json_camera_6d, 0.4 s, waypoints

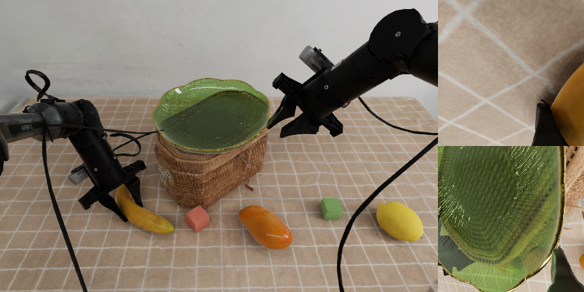R 112 -37 497, -53 41 74, 79 56 25, 26. L -194 136 588, 29 85 45, 66 -52 55, 37. Camera 516, 1 -74 -67
{"right": {"position": [0.112, -0.037, 0.497], "rotation": [0.309, -0.721, 0.620, 0.791, 0.557, 0.254], "gripper": 0.026}, "left": {"position": [-0.194, 0.136, 0.588], "rotation": [-0.695, -0.131, 0.707, 0.656, -0.518, 0.549], "gripper": 0.037}}

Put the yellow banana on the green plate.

{"right": {"position": [0.107, -0.014, 0.493], "rotation": [0.157, -0.811, 0.564, 0.867, 0.387, 0.315], "gripper": 0.037}, "left": {"position": [-0.199, 0.100, 0.559], "rotation": [-0.692, -0.194, 0.695, 0.646, -0.597, 0.476], "gripper": 0.000}}
